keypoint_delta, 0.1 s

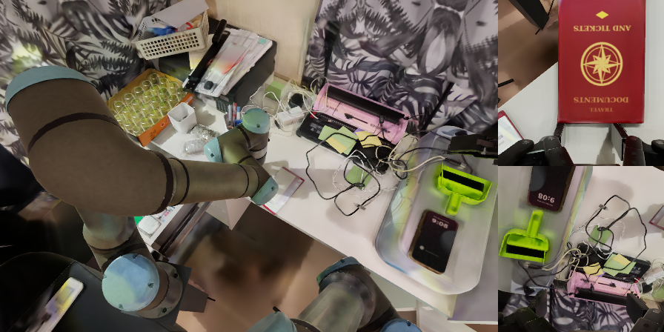R 457 457 290, 9 87 48, -97 -3 24, 87. L 17 864 457, -1 100 0, -33 0 94, 54. Camera 873, 0 87 50, 100 0 0

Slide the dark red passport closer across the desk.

L514480504501500497500500506
